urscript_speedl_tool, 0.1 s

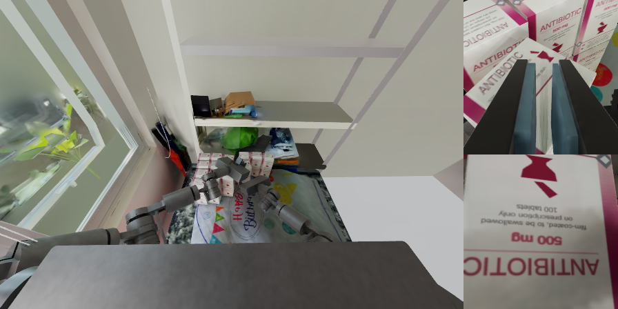R 93 766 505, -36 64 68, -89 -1 -46, 81. L 65 618 511, 56 52 65, 76 -1 -65, 6. Base. Camera 840, 0 72 69, 100 0 0

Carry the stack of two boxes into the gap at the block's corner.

speedl(in_tool([-0.025, -0.013, 0.036, 0.00, 0.00, 0.00]), a=5) # right
rq_move(1) # right
speedl(in_tool([0.004, 0.005, 0.043, 0.00, 0.02, -0.09]), a=5) # left
rq_move(237) # left
set_base([0.000, 0.000, 0.00])
